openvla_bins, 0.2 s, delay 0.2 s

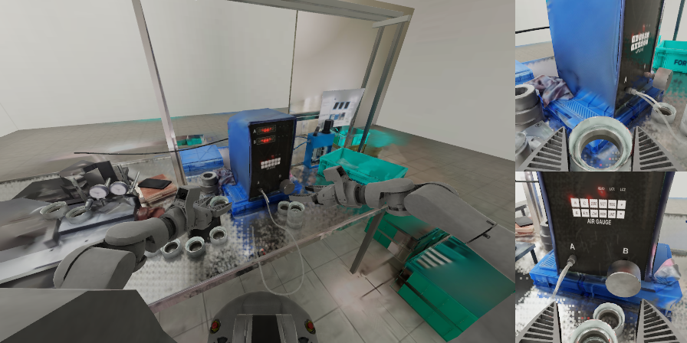R 177 89 731, -56 8 82, 77 -32 56, 94. L -143 116 662, 35 -9 93, 92 21 -32, 77. Base. Camera 612, 0 -87 -50

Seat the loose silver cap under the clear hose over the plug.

128 128 128 128 128 128 202 113 121 135 128 122 125 117 128 128 128
